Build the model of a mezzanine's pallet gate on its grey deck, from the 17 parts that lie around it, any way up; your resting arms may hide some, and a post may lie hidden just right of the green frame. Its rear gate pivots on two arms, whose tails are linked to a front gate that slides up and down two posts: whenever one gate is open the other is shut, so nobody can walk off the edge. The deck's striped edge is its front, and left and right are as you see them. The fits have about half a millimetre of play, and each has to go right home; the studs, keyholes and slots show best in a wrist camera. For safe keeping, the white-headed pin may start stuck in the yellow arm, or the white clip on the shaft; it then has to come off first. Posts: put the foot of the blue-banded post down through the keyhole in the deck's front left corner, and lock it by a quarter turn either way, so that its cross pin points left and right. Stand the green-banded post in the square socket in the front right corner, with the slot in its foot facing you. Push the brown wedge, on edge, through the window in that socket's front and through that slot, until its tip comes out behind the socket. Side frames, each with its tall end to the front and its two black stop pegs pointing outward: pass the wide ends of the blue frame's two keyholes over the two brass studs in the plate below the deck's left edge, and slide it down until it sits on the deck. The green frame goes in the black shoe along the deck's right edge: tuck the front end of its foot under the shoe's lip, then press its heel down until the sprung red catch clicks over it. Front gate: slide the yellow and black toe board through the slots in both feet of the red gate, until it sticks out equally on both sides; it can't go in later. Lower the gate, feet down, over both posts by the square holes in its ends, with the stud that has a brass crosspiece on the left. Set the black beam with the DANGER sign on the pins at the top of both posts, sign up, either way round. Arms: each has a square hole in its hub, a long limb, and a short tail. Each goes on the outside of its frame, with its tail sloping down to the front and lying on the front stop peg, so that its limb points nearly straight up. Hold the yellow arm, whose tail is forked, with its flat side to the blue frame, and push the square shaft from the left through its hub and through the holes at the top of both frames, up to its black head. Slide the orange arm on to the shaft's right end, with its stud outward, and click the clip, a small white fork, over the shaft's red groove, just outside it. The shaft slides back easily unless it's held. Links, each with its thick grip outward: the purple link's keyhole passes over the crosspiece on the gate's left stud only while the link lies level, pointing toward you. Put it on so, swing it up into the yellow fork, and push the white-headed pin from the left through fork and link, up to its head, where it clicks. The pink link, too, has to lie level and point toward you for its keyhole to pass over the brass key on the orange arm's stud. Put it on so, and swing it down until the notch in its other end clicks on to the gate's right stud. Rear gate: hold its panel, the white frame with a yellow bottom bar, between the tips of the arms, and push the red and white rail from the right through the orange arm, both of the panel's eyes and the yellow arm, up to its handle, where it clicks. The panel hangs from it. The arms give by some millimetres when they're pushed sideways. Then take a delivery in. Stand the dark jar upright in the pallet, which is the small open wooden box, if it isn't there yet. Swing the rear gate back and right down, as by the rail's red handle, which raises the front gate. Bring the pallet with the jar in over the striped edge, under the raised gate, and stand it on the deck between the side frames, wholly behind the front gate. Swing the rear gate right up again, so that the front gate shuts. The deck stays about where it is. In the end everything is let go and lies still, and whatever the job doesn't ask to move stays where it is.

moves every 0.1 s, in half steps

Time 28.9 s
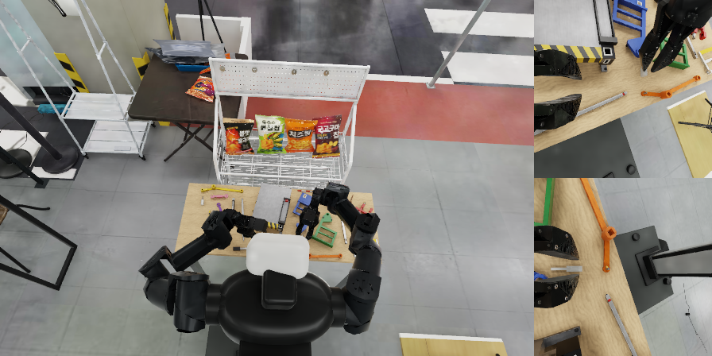C559 R551841372481586453408501538023e593753339 L505828372550586503468522408025e413770309

R504452519 L486490522513516513500
R500472502502514508500 L484492520513516513500
R503478485499530513500 L478492521515522519500
R509478477497536513500 L473490533519524522500
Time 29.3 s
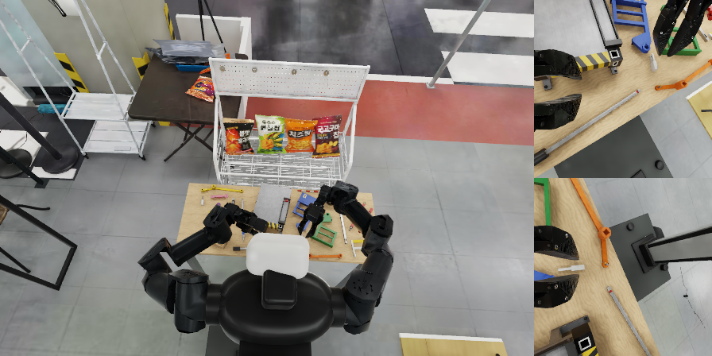C559 R552835373470585457414496552023e604750335 L501826377540591506453527416025e412765315

R502478475497534515500 L475492534519526522500
R499476476499532515500 L472494531520526524500
R503476477499534513500 L473494533520526524500
R501476477497534515500 L474498531517526523500
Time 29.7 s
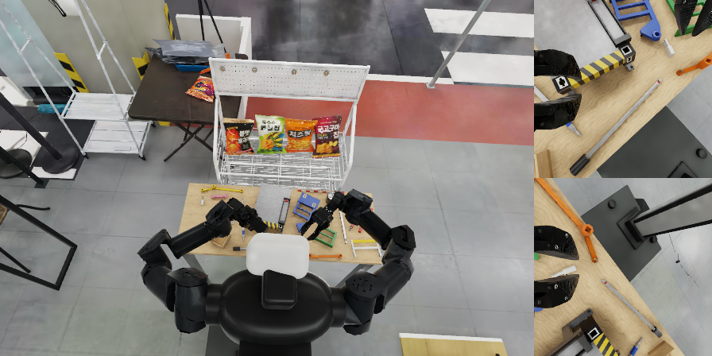C559 R552830369451581466432489572023e620748323 L496825383527595513433528431025e411761321

R502476475497534515500 L473500533519526522500
R504478474499534513500 L472502531519526522500
R504476474499534513500 L472504531517524523500
R502476475497534513500 L472506531517524523500
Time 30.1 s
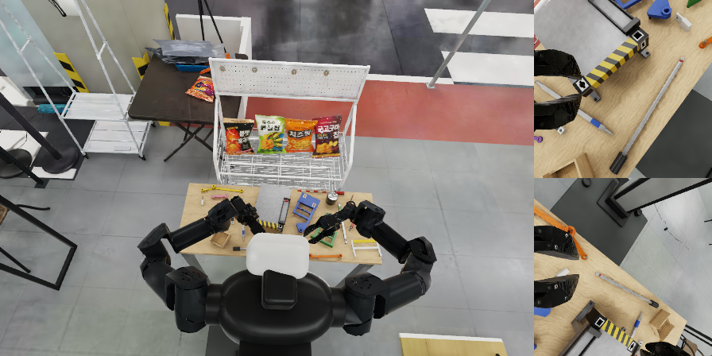C559 R553825366436575481454484587023e631743310 L490825389515596522418525448025e411757325

R502478475497534513500 L472508531519526522500
R502478475497534513500 L472512531519526522500
R504478474497534513500 L472512531517526523500
R504478474497534513500 L474514531517526523500
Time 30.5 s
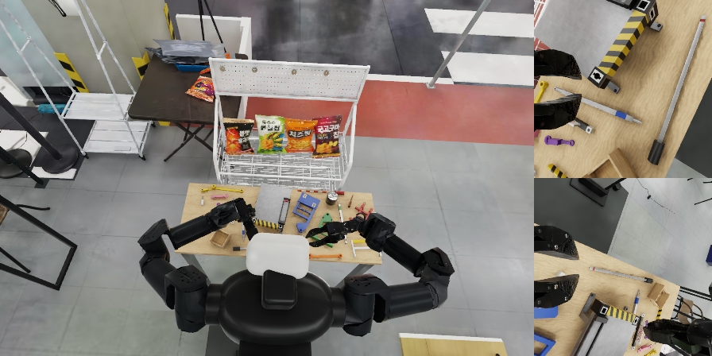C559 R553821363426567498481482596023e638736299 L485827396505594534407516468025e411754327

R504478474497534513500 L475514532519524522500
R504478472497534513500 L474520531519524522500
R504480470497532513500 L474526529517526523500
R504482470496530511500 L476544530512520518500
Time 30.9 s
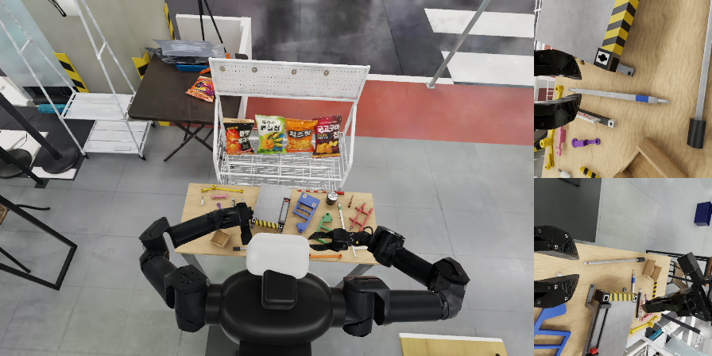C559 R555816359422560517508482598023e642728289 L479832402497589546401504486025e411753329

R502484473496528511500 L482560531509514512500
R499486480496520509500 L489554523506510509500
R501484477496524509500 L495528507503506505500
R502478481497532513500 L500508500
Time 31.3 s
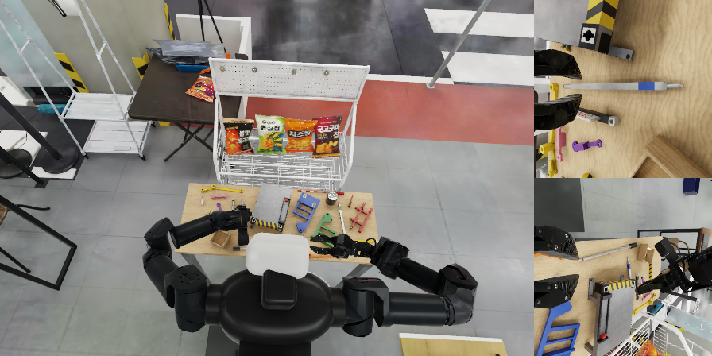C559 R555812357423555532529484595023e643721283 L477839407495586550400499492025e413754330

R502480471495534513500 L503504497
R502480471497534513500 L503502497
R502478471497534515500 L503502497
R502480473495534515500 L504502499
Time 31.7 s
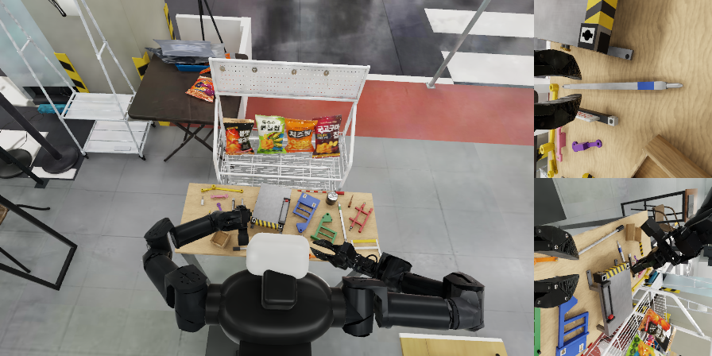C559 R557808353429548552554489584023e644715278 L477839406495586550400499492025e413754330

R500482473495530513500 L504502499
R499482478496526511500 L504502499
R500486482496522509500 L504502499
R499492488497512505500 L504502499
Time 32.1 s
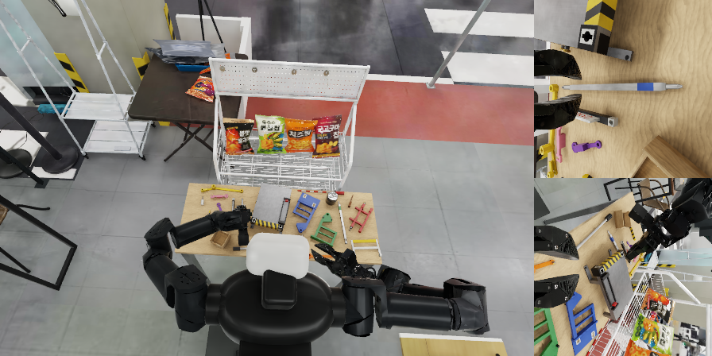C559 R557805350435544562567495574023e644713276 L477839406495586550400499492025e413754330

R500492490499510504500
R502488491499514506500
R501490485498516509500
R501488487497518507500
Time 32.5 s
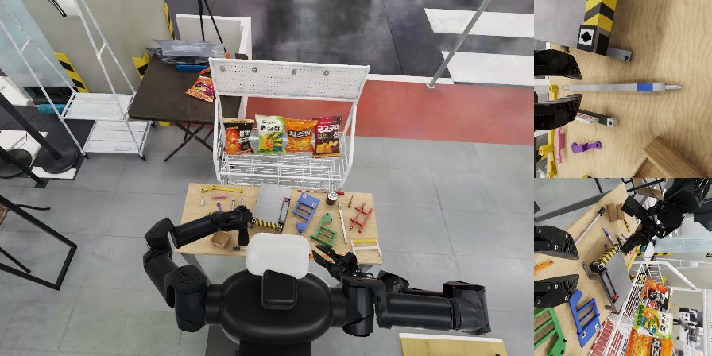C559 R558803349440542568575498567023e644712275 L477840406496586550400499492025e413754330

R498494490497510505500
R494494493
hold
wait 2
L501480487500500500494
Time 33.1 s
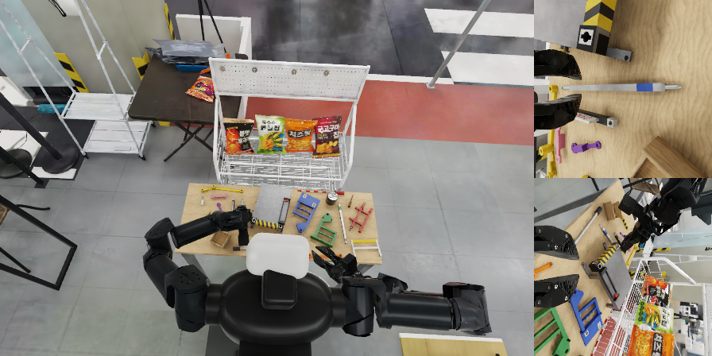C559 R557802348442542570577500563023e644712275 L477839406495586550400499493024e413754330

L500458473502498500494
L501476485504498499495
L500504498
L498518502
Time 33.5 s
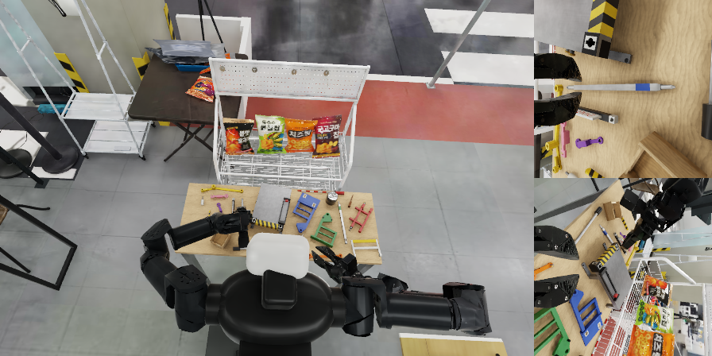C559 R557802348442542570577500563023e644712275 L478836404495586551400499492019e411754328

L498516502
L498514502
L498514502
L498512502
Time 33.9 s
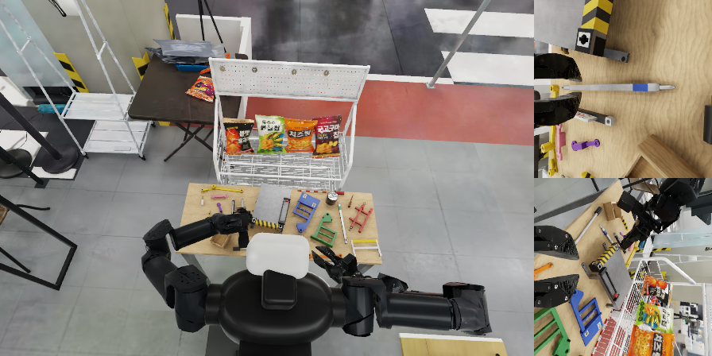C559 R557802348442542570577500563023e644712275 L477839404495586551400499492019e412755328

L498508502
hold
hold
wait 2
L500514502
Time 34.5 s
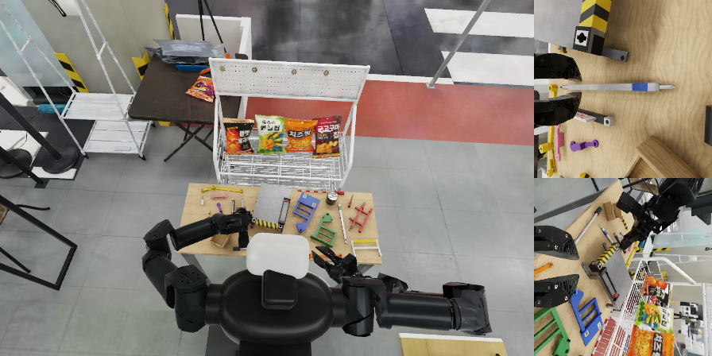C559 R557802348442542570577500563023e644712275 L477840405495586551400499492019e413755328

L499524506
L499524504
L499518504
L499516504
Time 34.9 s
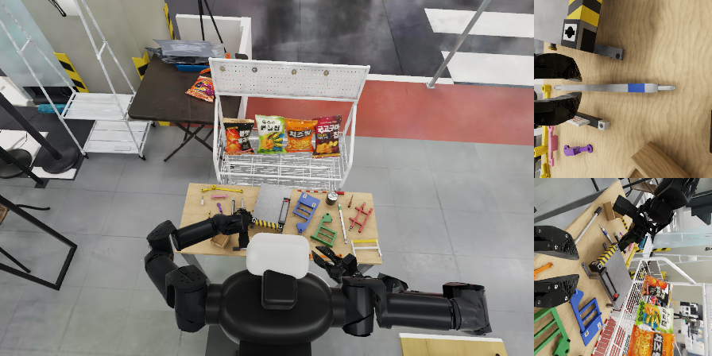C559 R557802348442542570577500563023e644712275 L477844406495586551400499492019e414756329

L499514504
L498508502
L500508502
L499512504
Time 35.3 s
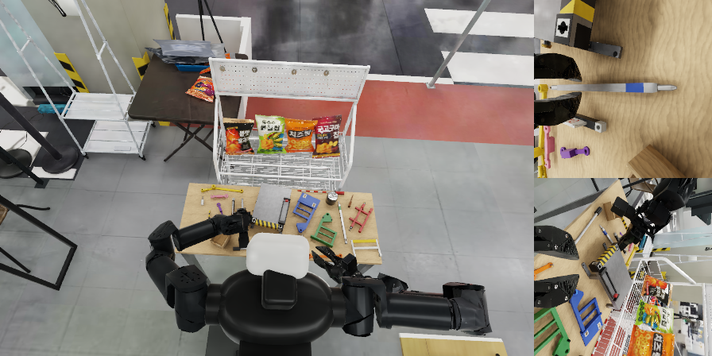C559 R557802348442542570577500563023e644712275 L477846407495586551400499492019e415757329

L499514504
L498508502
hold
hold
hold
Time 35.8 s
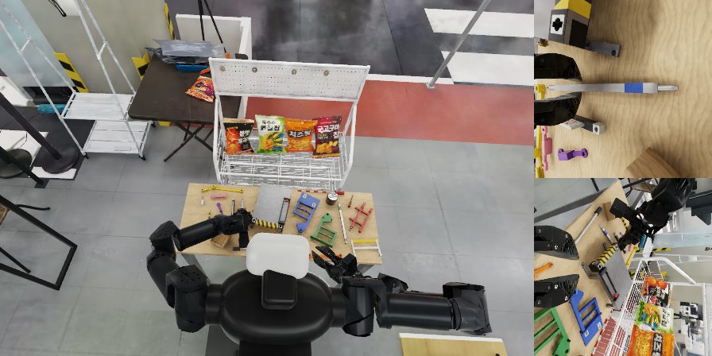C559 R557802348442542570577500563023e644712275 L477848407495586552400499492019e416757329

L500500498498500500482
L500498498498500500482
L498498498500500500488
L496498501500500500491
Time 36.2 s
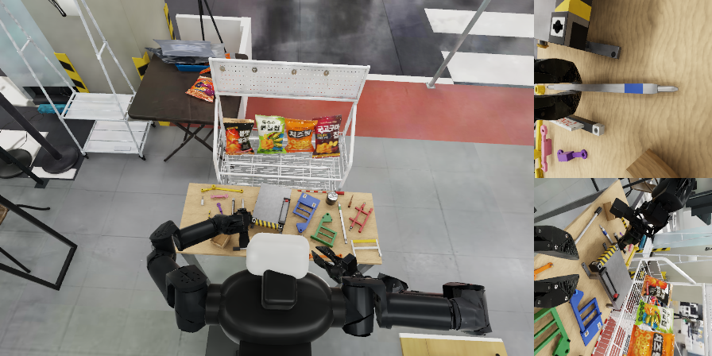C559 R557802348442542570577500563023e644712275 L478847407496586551400500492010e416757329

L496498501500500500491
L498498500500500500491
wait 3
L489466498499494494491
L481432498499488488491
L474438504501480479491
L476464501501474475491
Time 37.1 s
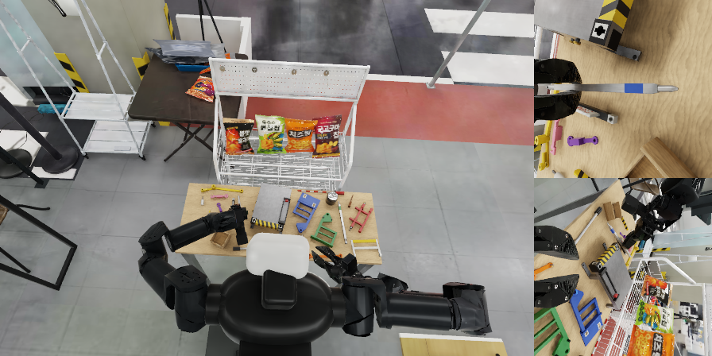C559 R557802348442542570577500563023e644712275 L473838407500586550402510481010e409754325

L474484494496474474491
L480484492498474472491
L479482497498472474491
L484484491498474474491
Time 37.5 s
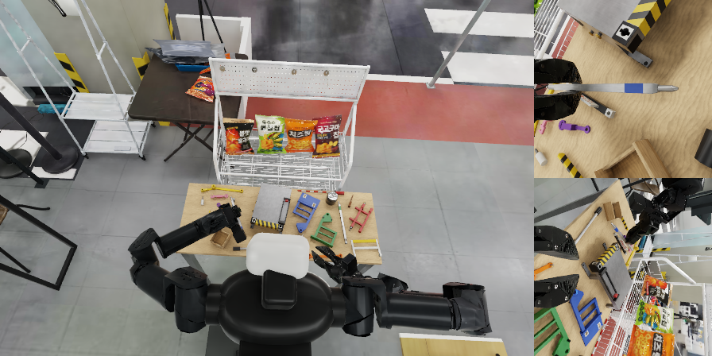C559 R557802348442542570577500563023e644712275 L469835405507587549412528463010e403754319

L487482495500474473491
L484482493498474474491
L488482492498474472491
L488482494498474474491
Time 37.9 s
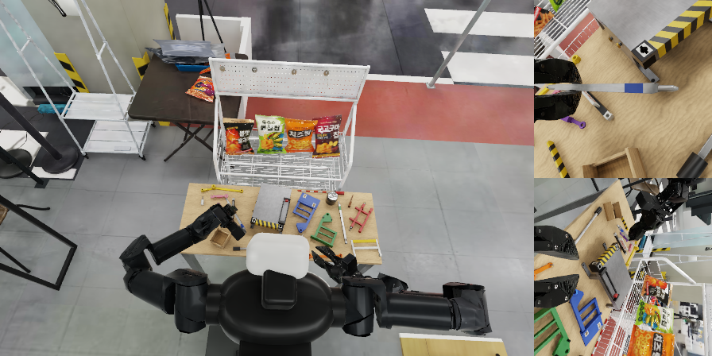C559 R557802348442542570577500563023e644712275 L466832404514586550428543446010e398754312

L490484492498474474491
L494482493498474474491
L494482493498474474491
L497482495498476474491
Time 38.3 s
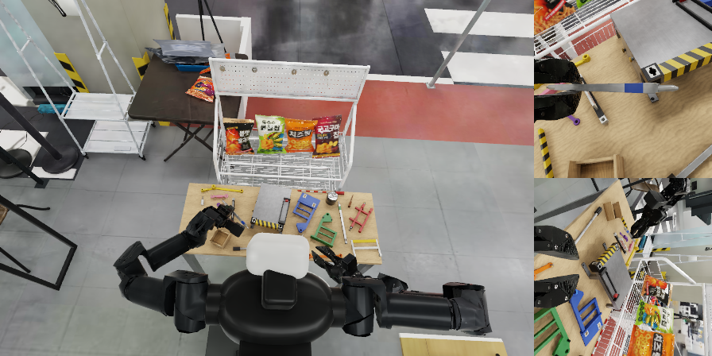C559 R557802348442542570577500563023e644712275 L465829403520583552446553435010e396754307

L496482493498474474491
L496482493498474474491
L500482492498474472491
L501482494498474474491
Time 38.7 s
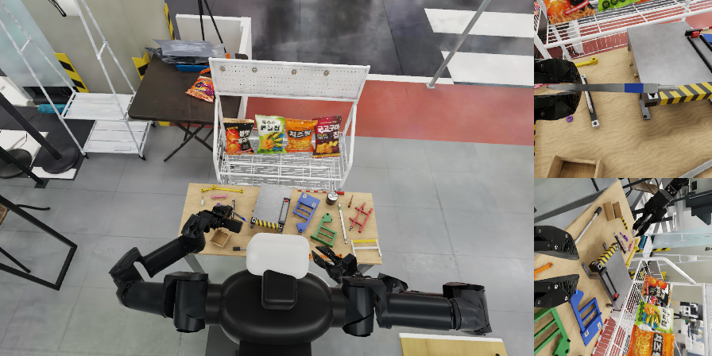C559 R557802348442542570577500563023e644712275 L465825401527579555474561425010e394755301

L505482493498474474491
L506482492498474474491
L508482492498474474491
L510482491498474472491
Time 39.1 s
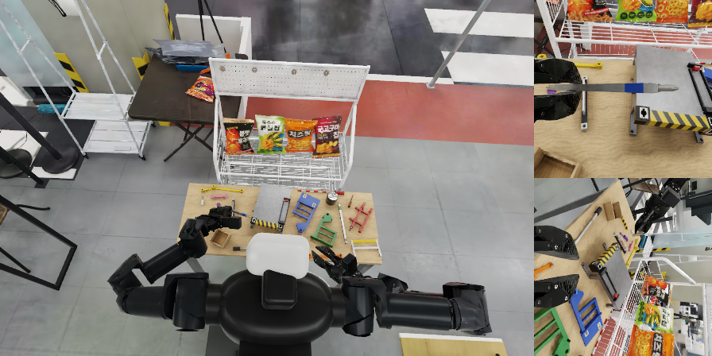C559 R557802348442542570577500563023e644712275 L466822400530574560500562422010e395758296

L512482491498474472491
L513482493498474474491
L517480492498474472491
L519480492500474471491
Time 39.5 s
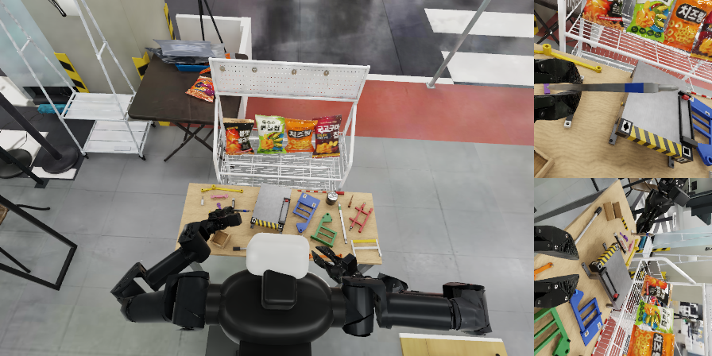C559 R557802348442542570577500563023e644712275 L468818398533569565527559424010e398763290

L517482492500474473491
L519484492498474472491
L521482493498474472491
L523480493498474472491
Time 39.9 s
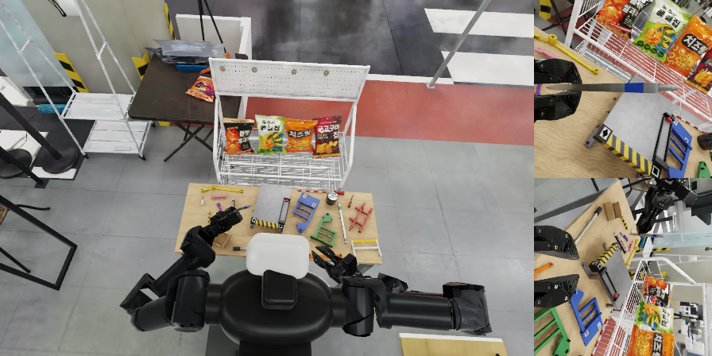C559 R557802348442542570577500563023e644712275 L472815397533564569549551429010e405770284

L525480492498474472491
L525480492498474472491
L527480492498474472491
L527480492498474472491
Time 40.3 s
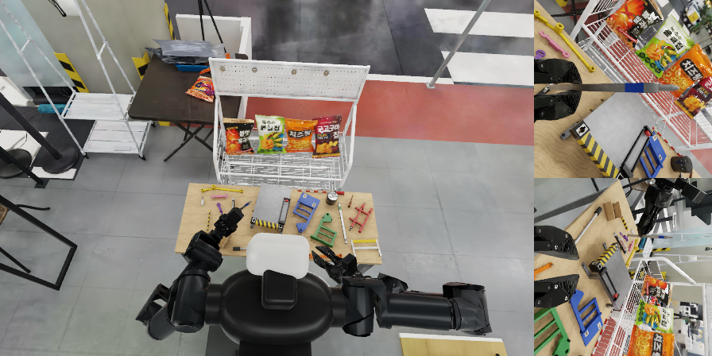C559 R557802348442542570577500563023e644712275 L477812396531559574570538440010e417779277

L529480491498474472491
L531482491498472472491
L535482492498474472491
L537482492498474472491
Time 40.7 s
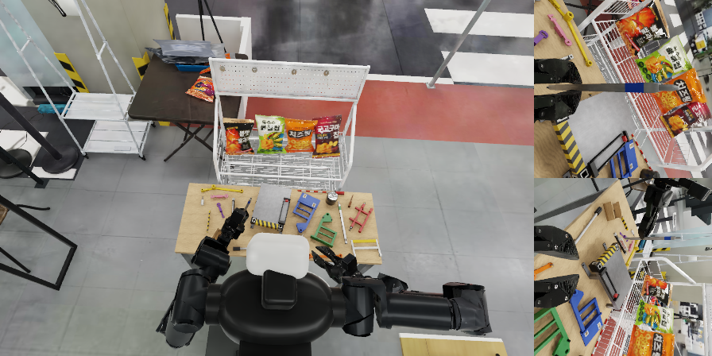C559 R557802348442542570577500563023e644712275 L484807394527554580588520457010e435786270

L533482492498474474491
L533486490499478476491
L527490492498484482491e532502487
L521500495499490488491e505500495
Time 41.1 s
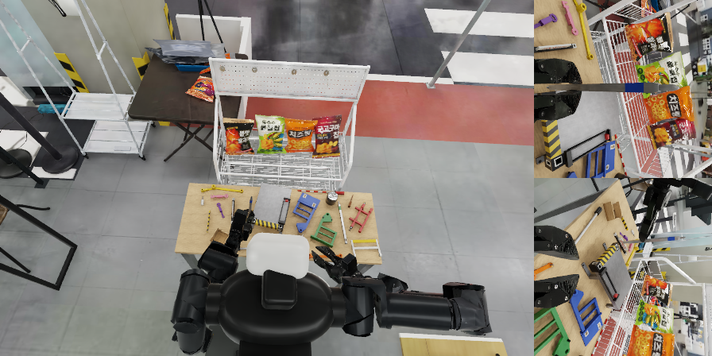C559 R557802348442542570577500563023e644712275 L489805393523552583595507469010e448787265

L514504499500494492491
L514512497499494494491
L514512497499494494491e495498497
L514510497499496494491e484498500
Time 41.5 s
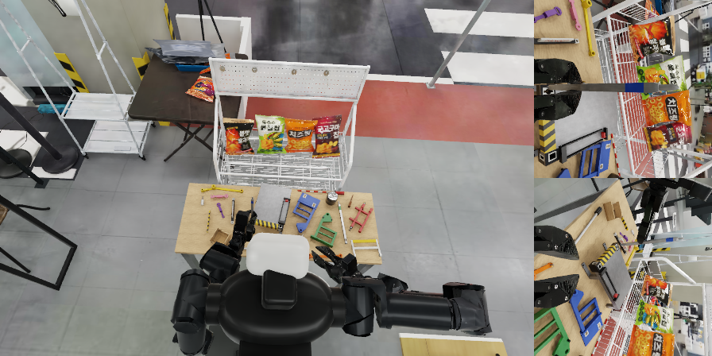C559 R557802348442542570577500563023e644712275 L492807392522550584597502474010e448787264

L510510498499496494491
L510506500501496496491
L508506498e490498500
L504502499e485500506
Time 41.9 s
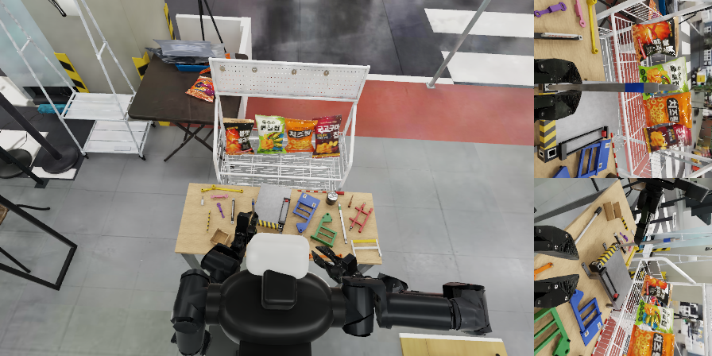C559 R557802348442542570577500563023e644712275 L493809392521550584597499476010e447787263

hold
L500496502
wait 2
L501502506
L502506510502498500491
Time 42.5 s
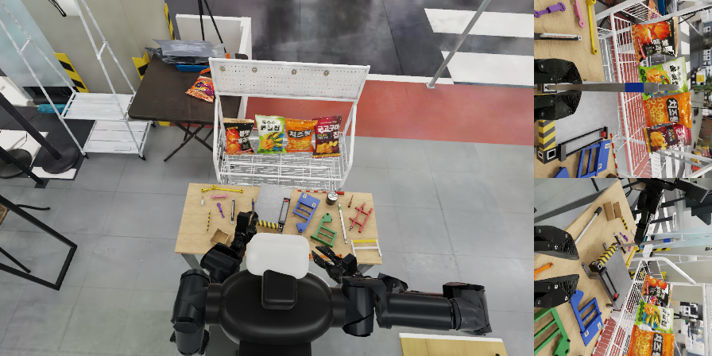C559 R557802348442542570577500563023e644712275 L493809393521550584597499476010e446787264

L503504505
L502502502e483500508
Le481500508
hold
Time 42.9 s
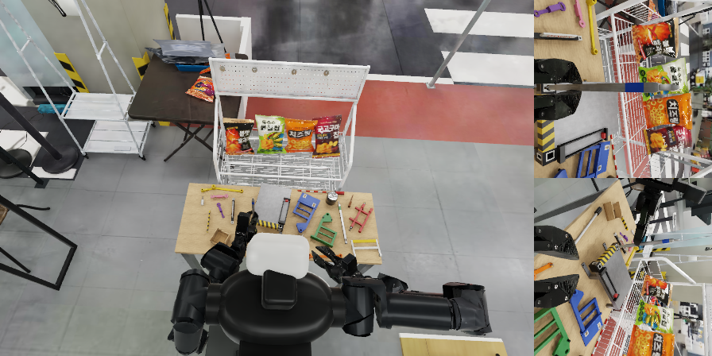C559 R557802348442542570577500563023e644712275 L493810393520550584597499477010e444787264

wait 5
L502500500
L502502500500502500491
L500506500e468498513
L500506500e462496515
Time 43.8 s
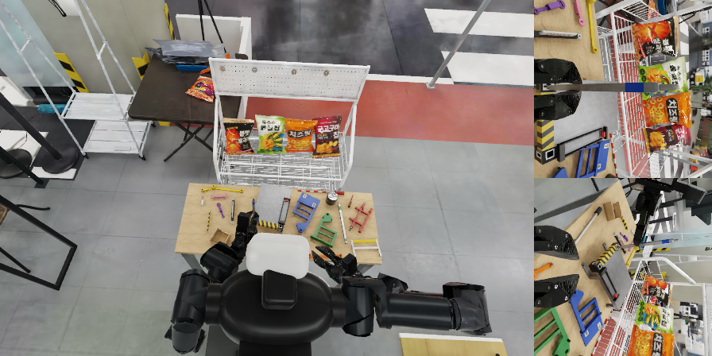C559 R557802348442542570577500563023e644712275 L493810393521550584597499477010e441786265

L498506500
L502504500
L500510500
L500514498e472496511
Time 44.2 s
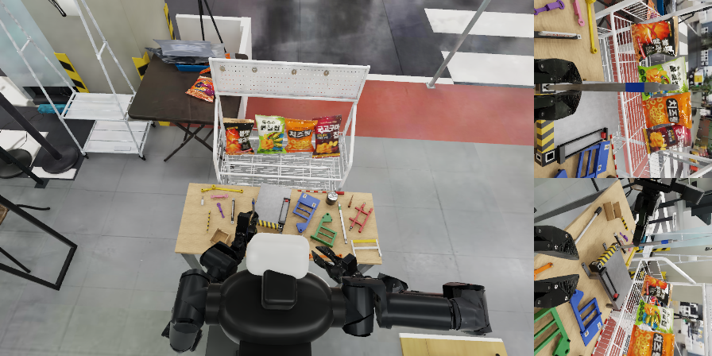C559 R557802348442542570577500563023e644712275 L493811394521549585597499477010e438786266

L500500500
L500500500500500500491
hold
hold
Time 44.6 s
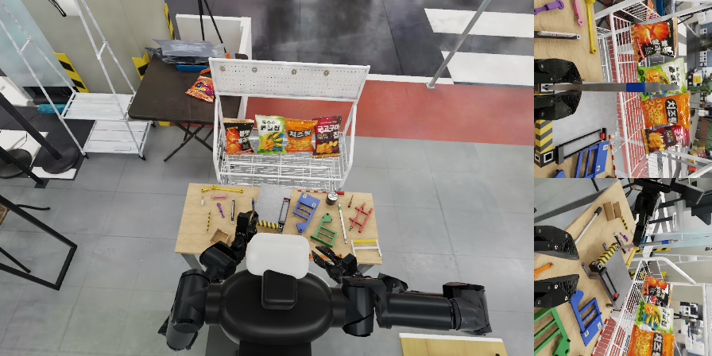C559 R557802348442542570577500563023e644712275 L493810394521548585597499477010e435785268

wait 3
L502500498
L502498498
L501498496
L501498496500502502491e474494510
Le474494510
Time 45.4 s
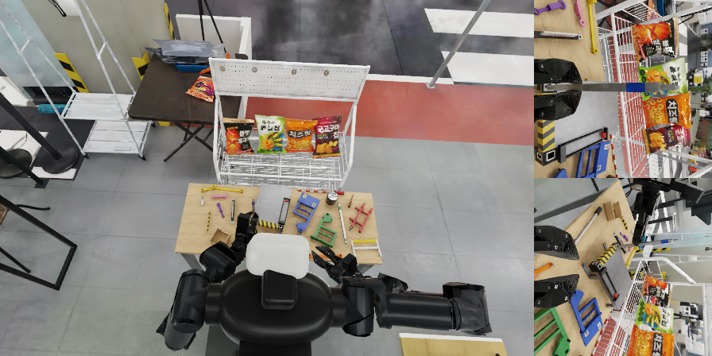C559 R557802348442542570577500563023e644712275 L493811393521549585597499477010e434785268

hold
L500500500
L500502500
L500504500
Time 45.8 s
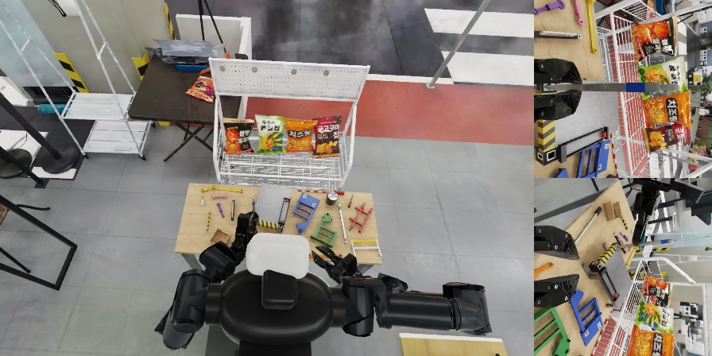C559 R557802348442542570577500563023e644712275 L493811393521548585597500476010e432785269

L498506500
L500512500e481494506
L500516500e477494507
L502514500
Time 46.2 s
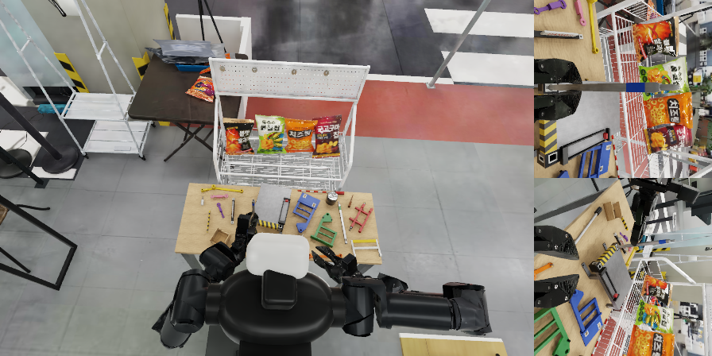C559 R557802348442542570577500563023e644712275 L493812393521548585597500476010e430784269

L502512500
L502514498
L502512498
L500512498
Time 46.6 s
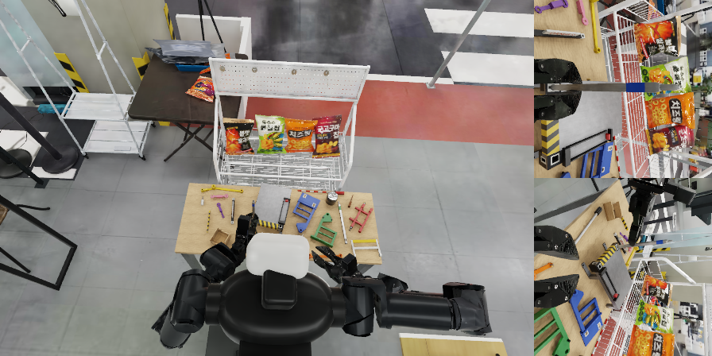C559 R557802348442542570577500563023e644712275 L493815393521548585597500477010e430784269

L500514500
L502512500
L502512498e487496505
L502514498e487496505
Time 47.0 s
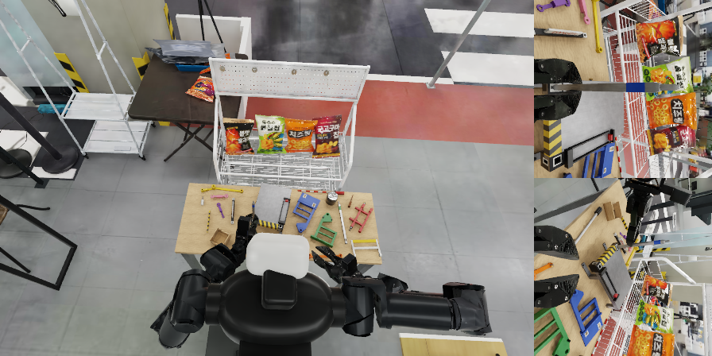C559 R557802348442542570577500563023e644712275 L493817393521548585597500477010e429784269

L502514500
L502508500
L500500500
hold
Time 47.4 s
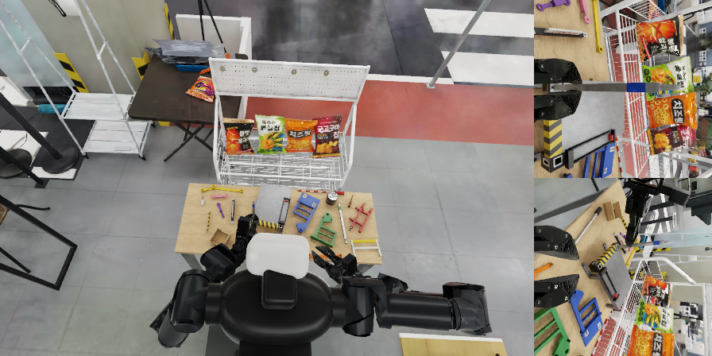C559 R557802348442542570577500563023e644712275 L493817393521548585597500476010e428784270

hold
hold
hold
L500502500502514500491
L502500500502526500491
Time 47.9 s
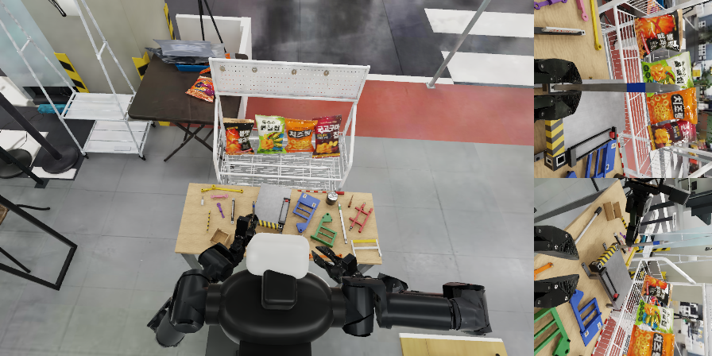C559 R557802348442542570577500563023e644712275 L493817393526548584595500470010e425782271

L500502500500532500491
L500500502500534500491
L500500502500534500491
L500500502500532500491
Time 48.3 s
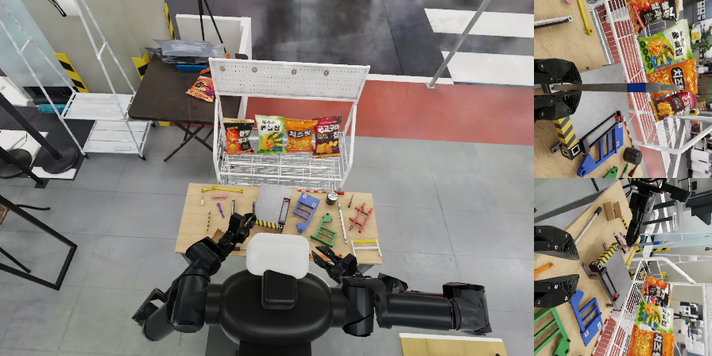C559 R557802348442542570577500563023e644712275 L493817393546548575585500448010e413777276

L502500502500532500491
L502502502500532500491
L500502502500534500491
L502500502500534502491
